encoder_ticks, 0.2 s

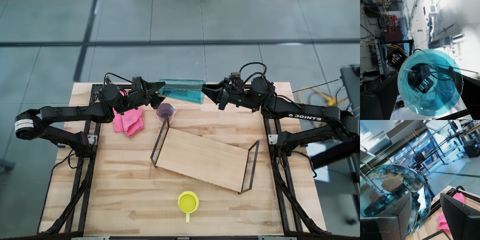R joints -18 67 49 20 -3 35, 130 -76 366, 29 96 6, 79 -20 -58, 36. L joints 20 74 42 43 5 -87, 131 67 365, 27 -94 22, -13 20 97, 68. Camera -303 13 1038, 42 0 -91, 0 -100 0
1838,2814,2606,2280,2016,2446,36,2271,2884,2526,2540,2103,1053,68

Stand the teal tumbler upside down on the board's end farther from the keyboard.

1833,2726,2565,2235,2012,2446,36,2271,2884,2526,2540,2103,1053,27
